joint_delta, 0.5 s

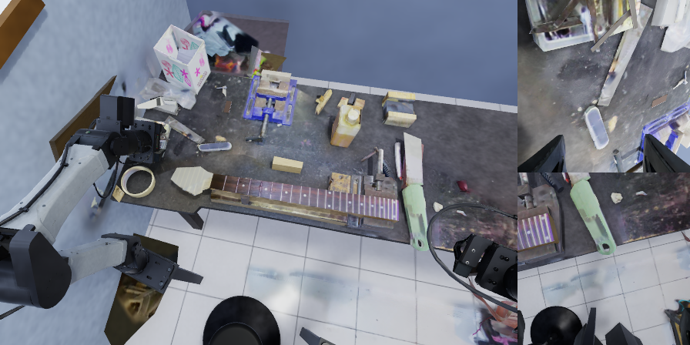R joints -13 77 98 -83 -6 -12, 276 -359 306, 49 -2 -87, 1 -100 2, 98. L joints 18 71 48 -35 8 -88, 305 385 123, 55 3 -83, 80 23 55, 50. Camera 60 -26 804, 36 17 -92, 42 -91 0

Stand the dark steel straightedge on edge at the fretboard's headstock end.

R500500500500500500501 L482721700380479599499
